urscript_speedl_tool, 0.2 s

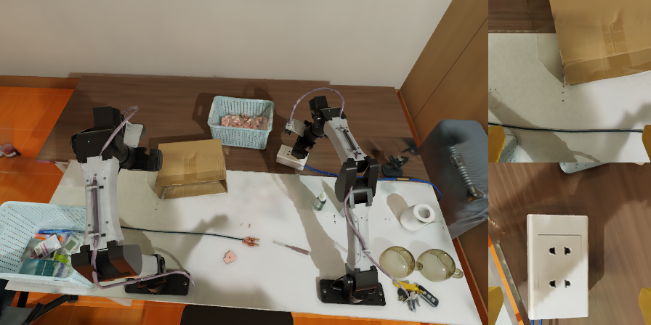R 224 891 709, -33 91 26, 39 -12 91, 93. L -302 688 477, 3 89 45, 100 -1 -5, 94. Camera 993, 1 82 57, 100 -1 0

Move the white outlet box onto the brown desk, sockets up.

speedl(in_tool([-0.001, 0.000, 0.004, 0.02, 0.00, -0.02]), a=5) # right
rq_move(0) # right
speedl(in_tool([0.000, 0.000, 0.000, 0.00, 0.00, 0.00]), a=5) # left
rq_move(0) # left
